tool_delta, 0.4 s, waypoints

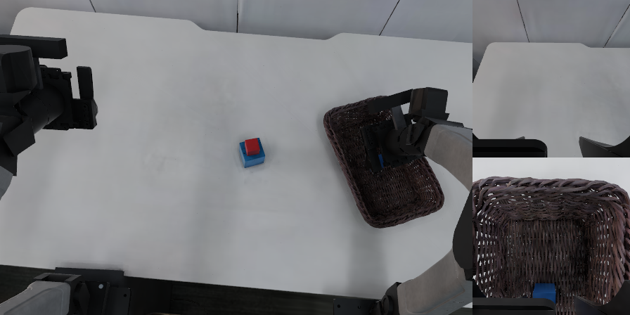R 353 833 302, -11 93 34, 95 -1 31, 65. L -286 625 324, 3 70 72, 100 1 -6, 74. Camera 877, 2 94 35, 100 -2 0

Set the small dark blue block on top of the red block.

R495496510501498501499 L500500500500500500500
